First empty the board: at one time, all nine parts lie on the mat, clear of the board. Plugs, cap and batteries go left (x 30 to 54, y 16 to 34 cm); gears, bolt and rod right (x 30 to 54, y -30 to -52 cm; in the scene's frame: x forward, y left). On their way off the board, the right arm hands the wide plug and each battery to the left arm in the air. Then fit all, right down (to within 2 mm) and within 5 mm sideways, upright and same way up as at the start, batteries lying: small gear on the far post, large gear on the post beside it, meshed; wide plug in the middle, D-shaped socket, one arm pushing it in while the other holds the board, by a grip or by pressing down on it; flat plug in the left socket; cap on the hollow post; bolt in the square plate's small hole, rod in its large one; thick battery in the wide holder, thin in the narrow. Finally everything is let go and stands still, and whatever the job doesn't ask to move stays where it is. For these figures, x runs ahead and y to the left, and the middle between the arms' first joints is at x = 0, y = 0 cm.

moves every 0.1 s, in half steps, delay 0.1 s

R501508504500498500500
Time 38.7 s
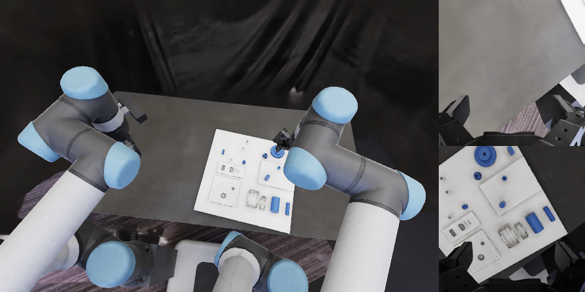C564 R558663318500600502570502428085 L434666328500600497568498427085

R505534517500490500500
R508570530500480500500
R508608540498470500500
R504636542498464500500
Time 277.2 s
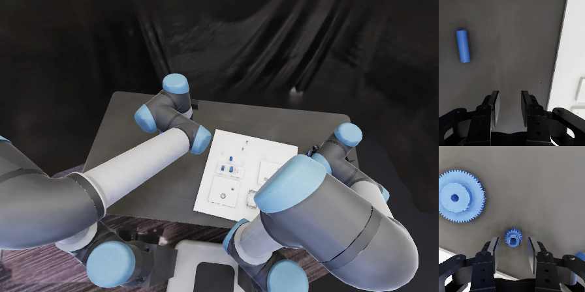C564 R603728337500600500520500402031 L478712357502598482598495482024

L695550471489506506500
L731562456488506508500
L647542460493504505500
L567518479
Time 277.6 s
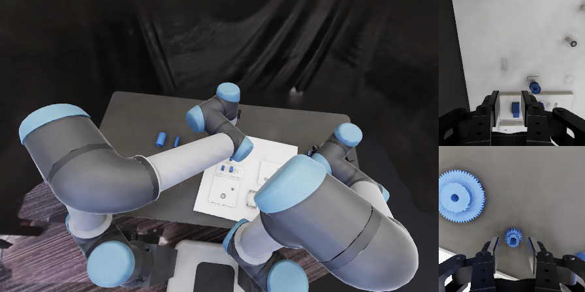C564 R603728337500600500520500402031 L513721352498597475598497479024

L519502496
L504498501
L504498501
L504498501
L504498501
L504498501
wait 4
L500504498499502504500
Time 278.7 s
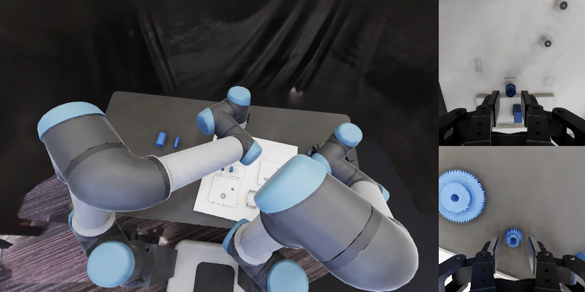C564 R603728337500600500520500402031 L518723351497597474598497479024

L500510498497502506500
L503514496497502506500
L502512498
L500510498
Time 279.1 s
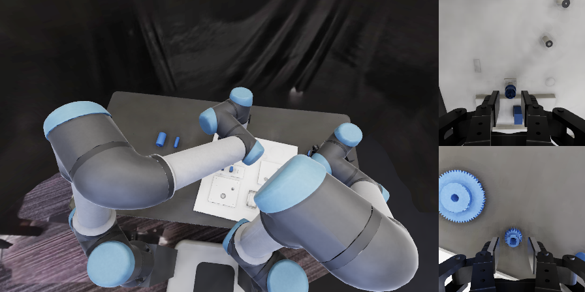C564 R603728337500600500520500402031 L519724350495596473597499478024

L498508500
L498510498
L498510498
L499512496
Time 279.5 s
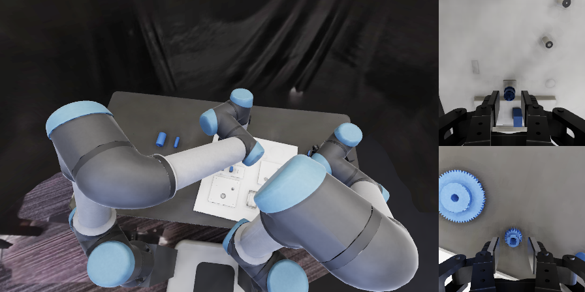C564 R603728337500600500520500402031 L519726350495596473597499478024

L496510497
L497510495
L496508497
L496510497
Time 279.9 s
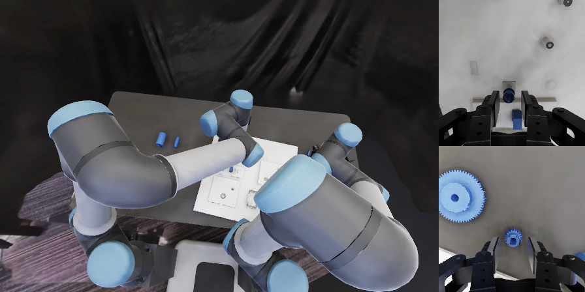C564 R603728337500600500520500402031 L519727350495596473597499478024

L496508497
L496510497
L496508497
L496510497
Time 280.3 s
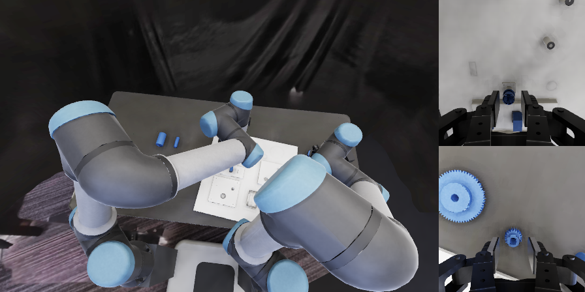C564 R603728337500600500520500402031 L519728350495596473597499478024

L497508495
L496508497
L496506497
L496508497
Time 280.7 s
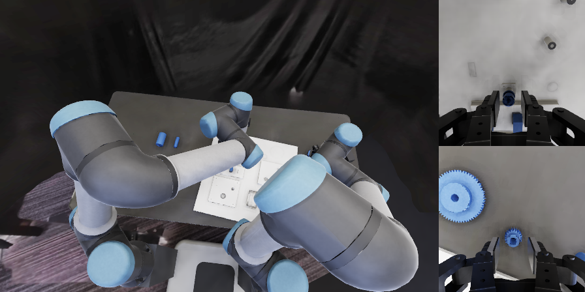C564 R603728337500600500520500402031 L519729349495596473597499478024

L496508497
L496506497
L496504497
L496502497
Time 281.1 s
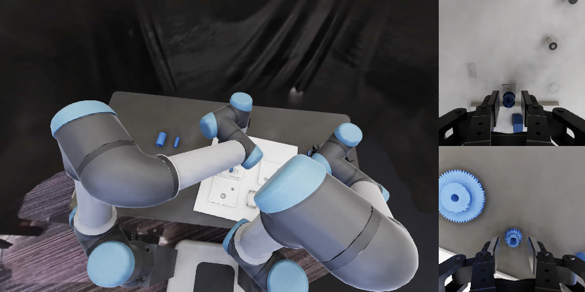C564 R603728337500600500520500402031 L519729349495596473597499478024

L496502497
hold
hold
L500500500500500502476
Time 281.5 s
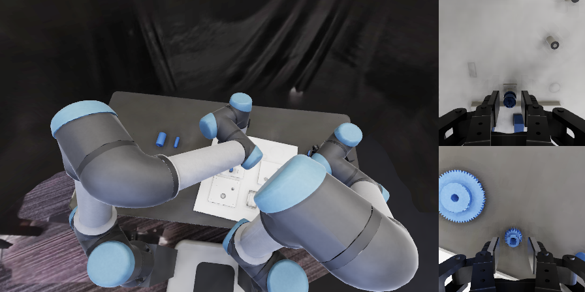C564 R603728337500600500520500402031 L518730349494596473597499478024

L500500500500500502476
L500500500500500502477
L500500500500500500488
L500500500500500500488
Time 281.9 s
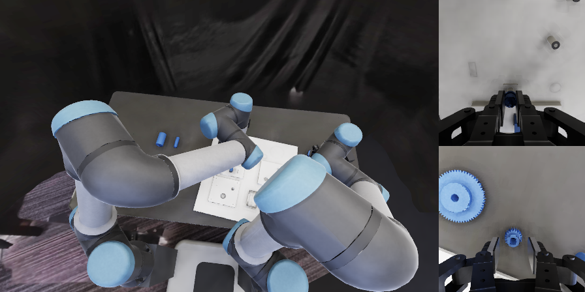C564 R603728337500600500520500402031 L518730349494596472597500478012

L500500500500500500488
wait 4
L502494502
L502490502
L502486502504500499490
L500482500509500498490
L499480494522500494490
L498480489532500492490
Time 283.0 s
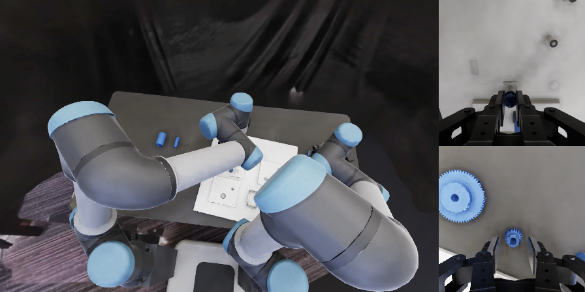C564 R603728337500600500520500402031 L518728349494597476597500478012

L497480485539500489490
L497480485538500491490
L498486489525500495490
L501492496511500498490
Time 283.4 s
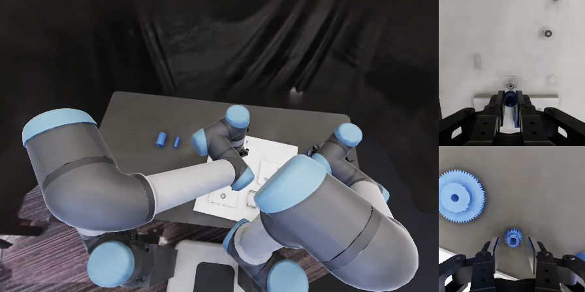C564 R603728337500600500520500402031 L518725346499600497597500478012

L502496502
hold
hold
hold
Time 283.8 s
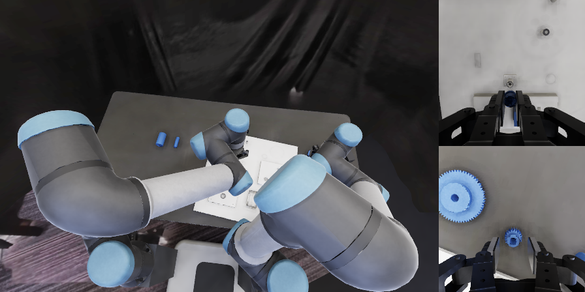C564 R603728337500600500520500402031 L518725346500600499597500478012

hold
L501504504
L502514513
L501520516
L502514513
L501506504
hold
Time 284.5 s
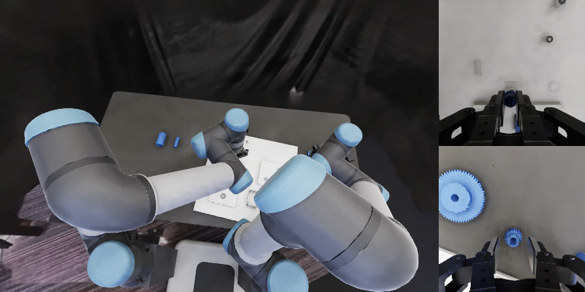C564 R603728337500600500520500402031 L518727348500600499597500478012

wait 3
L502502500
L502504500
hold
L500504500
hold
L500504500
L498504500
L498504500
hold
hold
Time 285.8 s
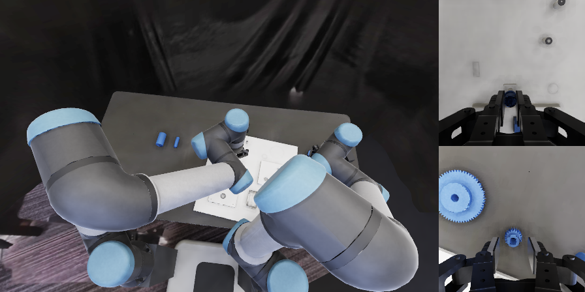C564 R603728337500600500520500402031 L518728348500600500597500478012

hold
L498504498
L498504498
hold
L500502500
L500504500
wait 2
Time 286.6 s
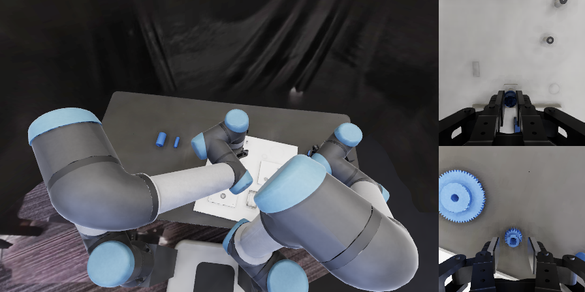C564 R603728337500600500520500402031 L518729348500600499597500478012

L500502500
hold
L500504500
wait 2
L498502500
L498502500
L500504500
hold
L500504500
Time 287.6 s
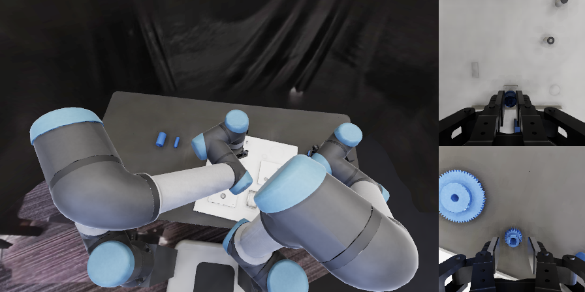C564 R603728337500600500520500402031 L518730348500600499597500478012

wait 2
L498502498
hold
L500500500
hold
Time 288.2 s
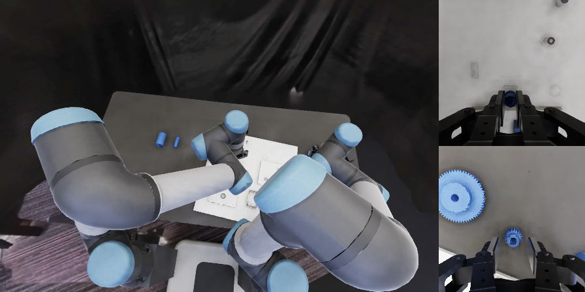C564 R603728337500600500520500402031 L518730348500600500597500478012

hold
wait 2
L500500500500500500514
L500500500500500500513
L500500500500500500513
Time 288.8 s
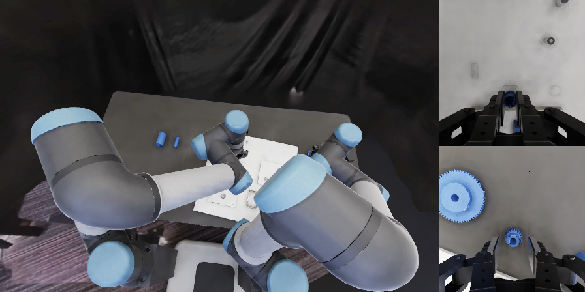C564 R603728337500600500520500402031 L518730348500600500597500478016

hold
L500484500
L500470500
L500460500
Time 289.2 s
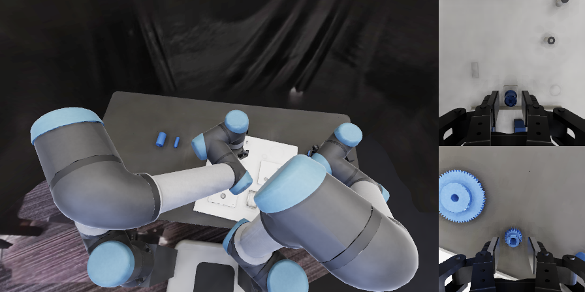C564 R603728337500600500520500402031 L518729348500600499597500478025

L502462500
L502474500
L504484503
L504492503
